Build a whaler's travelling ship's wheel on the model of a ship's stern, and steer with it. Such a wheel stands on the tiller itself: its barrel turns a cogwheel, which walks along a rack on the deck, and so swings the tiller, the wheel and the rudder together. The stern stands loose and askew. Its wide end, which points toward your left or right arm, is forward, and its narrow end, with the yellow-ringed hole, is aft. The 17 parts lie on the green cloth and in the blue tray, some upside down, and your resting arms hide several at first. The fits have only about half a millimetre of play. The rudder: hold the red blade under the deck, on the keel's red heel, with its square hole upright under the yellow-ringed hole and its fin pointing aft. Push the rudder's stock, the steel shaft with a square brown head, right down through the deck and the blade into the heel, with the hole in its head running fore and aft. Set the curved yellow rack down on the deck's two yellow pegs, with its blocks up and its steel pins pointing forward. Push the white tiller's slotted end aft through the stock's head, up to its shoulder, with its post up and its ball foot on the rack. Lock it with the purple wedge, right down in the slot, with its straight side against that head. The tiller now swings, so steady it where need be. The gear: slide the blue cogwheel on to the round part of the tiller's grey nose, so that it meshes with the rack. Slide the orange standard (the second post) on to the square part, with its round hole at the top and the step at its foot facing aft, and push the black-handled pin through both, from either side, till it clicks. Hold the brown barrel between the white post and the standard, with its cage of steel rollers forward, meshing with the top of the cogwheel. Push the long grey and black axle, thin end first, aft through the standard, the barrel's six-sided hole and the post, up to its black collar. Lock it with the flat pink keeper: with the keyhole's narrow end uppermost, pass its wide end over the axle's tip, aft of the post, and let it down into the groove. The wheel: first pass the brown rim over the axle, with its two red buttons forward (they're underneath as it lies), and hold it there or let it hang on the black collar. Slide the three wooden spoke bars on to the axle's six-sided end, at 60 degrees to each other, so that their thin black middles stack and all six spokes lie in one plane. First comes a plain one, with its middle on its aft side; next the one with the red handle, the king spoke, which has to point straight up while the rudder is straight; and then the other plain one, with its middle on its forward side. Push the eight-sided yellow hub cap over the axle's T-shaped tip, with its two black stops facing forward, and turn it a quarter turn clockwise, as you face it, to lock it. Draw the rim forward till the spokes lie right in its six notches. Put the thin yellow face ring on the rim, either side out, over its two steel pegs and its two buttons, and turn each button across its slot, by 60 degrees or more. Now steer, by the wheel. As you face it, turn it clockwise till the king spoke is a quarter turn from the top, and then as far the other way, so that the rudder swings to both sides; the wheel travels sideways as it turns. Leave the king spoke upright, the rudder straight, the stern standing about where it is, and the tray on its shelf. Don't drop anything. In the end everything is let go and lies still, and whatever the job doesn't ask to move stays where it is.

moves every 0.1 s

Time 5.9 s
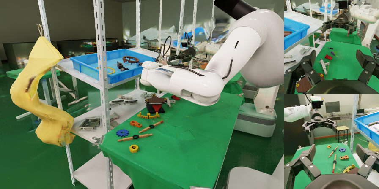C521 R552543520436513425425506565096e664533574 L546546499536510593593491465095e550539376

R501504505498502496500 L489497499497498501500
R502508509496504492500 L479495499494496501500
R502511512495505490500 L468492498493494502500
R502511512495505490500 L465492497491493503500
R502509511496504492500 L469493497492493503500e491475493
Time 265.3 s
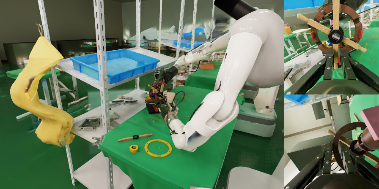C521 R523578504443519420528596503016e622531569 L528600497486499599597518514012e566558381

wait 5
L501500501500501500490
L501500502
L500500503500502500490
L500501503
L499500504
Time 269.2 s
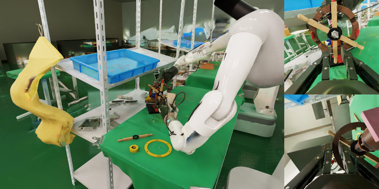C521 R523578504443519420528596503016e622531569 L528600492489500599597520511030e564557381

L494505474492505504508
L490508480488509507500
L482507481486510509500
L482509481485510509500
L481508480484509509500
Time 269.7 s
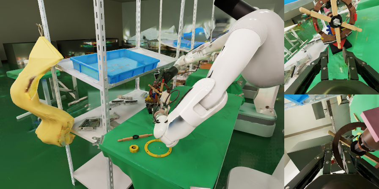C521 R523578504443519420528596503016e622531569 L522604483503521598594533490034e553545378

L481509479484509509500
L480509479484509509500
L481509480484509509500
L481508479484509509500
L481508479484509509500
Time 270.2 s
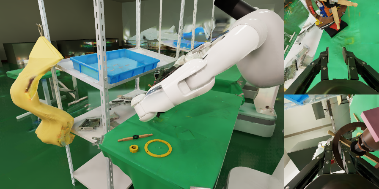C521 R523578504443519420528596503016e622531569 L513609473513548587584541465034e542530379

L480508479484509509500
L480508479483509509500
L482506481484509509500
L482506482484509509500
L482507481484509508500
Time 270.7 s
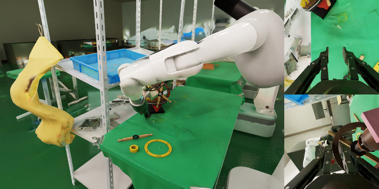C521 R523578504443519420528596503016e622531569 L503612462515573567570540441034e534518385

L482506483484510509500
L483505482484510508500
L483505482484510508500
L484505482484509508500
L484505483484510508500
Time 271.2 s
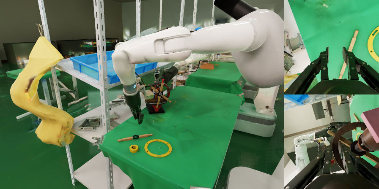C521 R523578504443519420528596503016e622531569 L494615453512590541553529420034e528508395

L483504482483510508500
L483504483483509507500
L484504484484510507500
L486504485485509506500
L491502491490506504500
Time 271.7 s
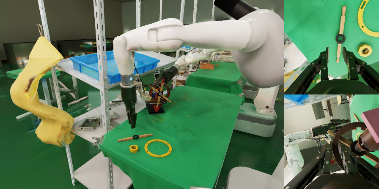C521 R523578504443519420528596503016e622531569 L487617445505599514537511408034e525502407

L493502493490506504500
L492502491489506504500
L494501495492506503500
L497504496496502502500
L499507497
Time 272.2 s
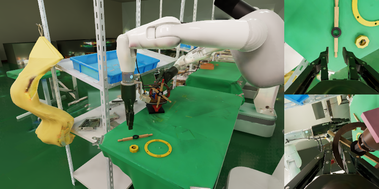C521 R523578504443519420528596503016e622531569 L484618443501600502530501405034e524500414

L499508498498501500500
L499508496
L500508499
L500506498
L501503500
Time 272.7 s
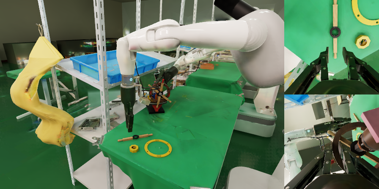C521 R523578504443519420528596503016e622531569 L483621442501600500529500404034e524502416

hold
hold
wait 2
L500511499499500501495
L500520498499500501495
L501515497
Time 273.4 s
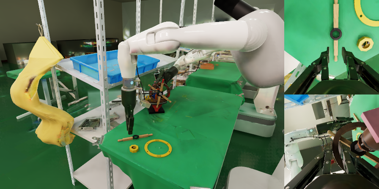C521 R523578504443519420528596503016e622531569 L484626442500600499529499404031e524505416

L500513497
L499514499
L501515499
L500509501
L500507501
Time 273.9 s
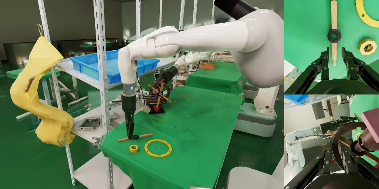C521 R523578504443519420528596503016e622531569 L484632441500600499529499404030e524508417

L500507502
L501508502
L501507502
L500507502
L500506502
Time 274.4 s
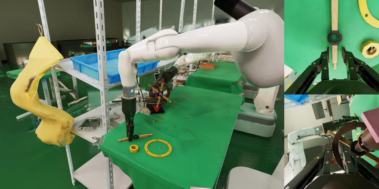C521 R523578504443519420528596503016e622531569 L484635441500600499529499404030e524510418

L500504501
L500501501
L500500501500500500469
L501500501500500500469
L501500500500500500480
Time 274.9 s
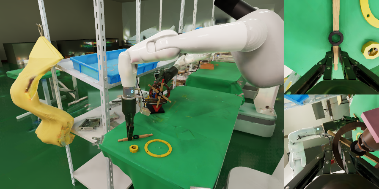C521 R523578504443519420528596503016e622531569 L484636441500600499529499404011e524511418

L500500500500500500489
L500500499500500500489
L500500500500500500488
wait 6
L500489500
L500477500
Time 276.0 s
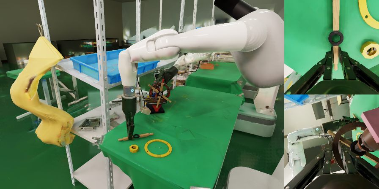C521 R523578504443519420528596503016e622531569 L484634441500600499529499404012e524510417

L500475503504500499490
L502481505509500498490
L506486510515499498490
L507488515518499498490
L508489517519499498490
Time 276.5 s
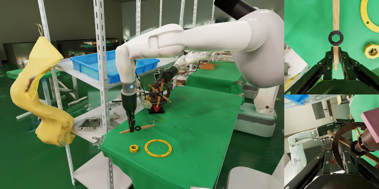C521 R523578504443519420528596503016e622531569 L487625447504598521528519406012e526507402

L511489518520498498490
L512488519520498498490
L512488519520498498490
L513487521520498499490
L513487519520498499490
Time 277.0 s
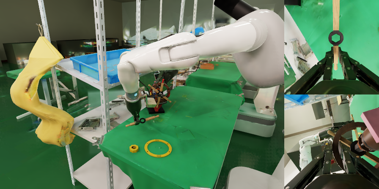C521 R523578504443519420528596503016e622531569 L494619458506584554530550419012e533514385

L514485520520498499490
L515485520519497499490
L516485520519497499490
L517485521520497500490
L518484521520497500490
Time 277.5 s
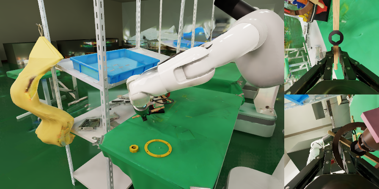C521 R523578504443519420528596503016e622531569 L502611469504560580532575442012e542524375

L518484520519496499490
L518483520520496500490
L520484521520496500490
L522484523519495500490
L522482524519495501490
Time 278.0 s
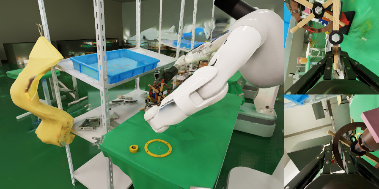C521 R523578504443519420528596503016e622531569 L512603480497530595533590472012e551538373

L521483522519495500490
L519485520517495500490
L514488515512496500490e520526507
L510490512510496500490
L509491510509496501490
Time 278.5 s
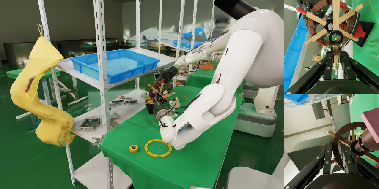C521 R523578504443519420528596503016e622531569 L520597487490507599533594497011e561551376

L510493510508497500490
L505493507506498500490
L501495507503499500490
L499497508
L499498508501499501490
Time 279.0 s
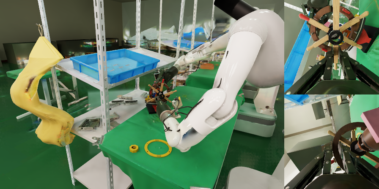C521 R523578504443519420528596503016e622531569 L522595491487500599533594504011e564555379

L499498507
L500498508502499500490
L499497506
L499498503
L498498501
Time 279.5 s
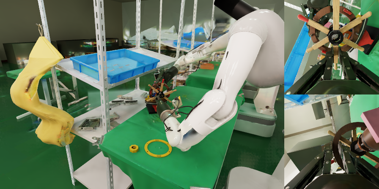C521 R523578504443519420528596503016e622531569 L522595494487499599532594505011e565557380

L499498501
L499498501
L498498500
hold
hold
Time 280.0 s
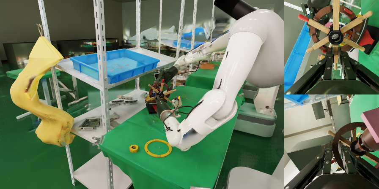C521 R523578504443519420528596503016e622531569 L522594494486499599532595506011e565557380

hold
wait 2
L499500502
L499501504500500499490
L500501505
L501501504499500499490
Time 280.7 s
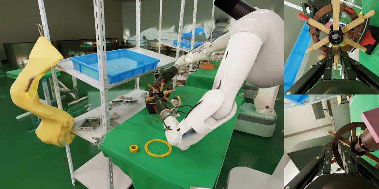C521 R523578504443519420528596503016e622531569 L521594495486499599533594506011e565557380

L501501504
L500501501
hold
L499500500
hold
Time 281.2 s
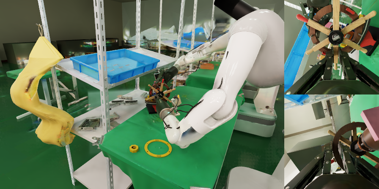C521 R523578504443519420528596503016e622531569 L521594496486499599533594505012e565556379

L499501500
L500501501
L500502503
L501501502
L501501501
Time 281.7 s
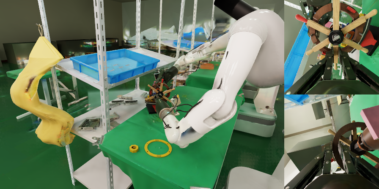C521 R523578504443519420528596503016e622531569 L521594497486499599533594505012e564556380

L502501500
L502502500
L501502500
hold
hold
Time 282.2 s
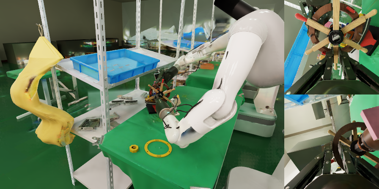C521 R523578504443519420528596503016e622531569 L521594497486500599533594505012e564556380

hold
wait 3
L500500501501500499490
L501500502
L501500504
L500500504500500499490
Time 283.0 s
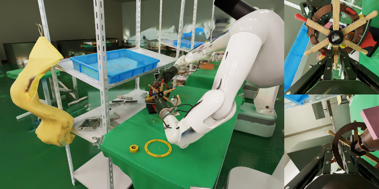C521 R523578504443519420528596503016e622531569 L521595498486499599534594506012e564557381

L499500504
L499500504
L498500504
L499500505
L499500504
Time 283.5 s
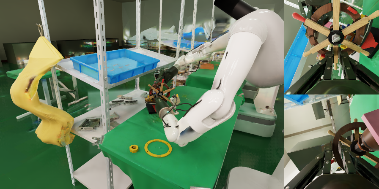C521 R523578504443519420528596503016e622531569 L521594500486499599535594506012e564557381

hold
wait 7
R499500499
R499500499500499499490
hold
R500500499
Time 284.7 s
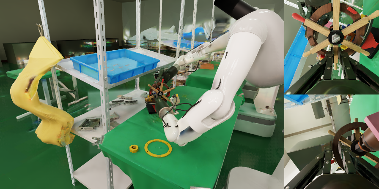C521 R522577503444519419528596503016e620531569 L520594501486499599535594506012e564557382

R500501499
R500501498
R501501496
R501501496
R502501496
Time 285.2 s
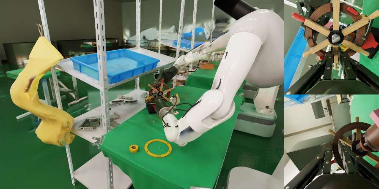C521 R523577502444519420528596504016e621531569 L520594501486499599535594506012e564557382

R501501497
hold
hold
hold
L500500500500500500514
L500500500500500500513
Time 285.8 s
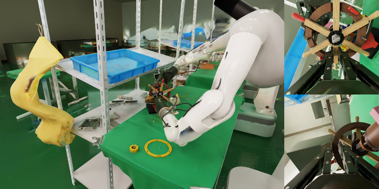C521 R523578501444520420529596503016e622530570 L521595501486499599535594506017e564557382

L500500500500500500512
hold
hold
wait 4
L501500487
L503500475
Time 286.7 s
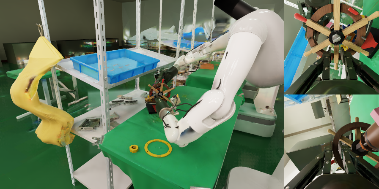C521 R523578501444520419529596503016e622531570 L521594498486499599535594506024e564557380

L503502469499499498540
L503502470498499496540
L496504474496499491530
L490506478494499486511
L486508479492498484500
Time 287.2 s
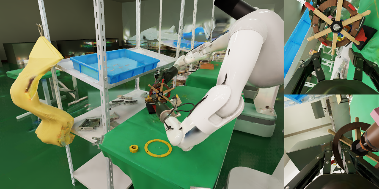C521 R523578501444520419529596503016e622531570 L519596485485507599550587501064e564549371

L485510478491498484500
L484511477491497484500
L483510477491496484500
L483509478490496484500
L482508478490495484500
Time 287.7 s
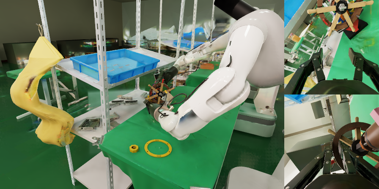C521 R523578501444520419529596503016e622531570 L511601475484526595572569494064e560535363

L484508478490495485500
L485510477490495485500
L485509477490494485500
L486508478490493486500
L487507478490493487500
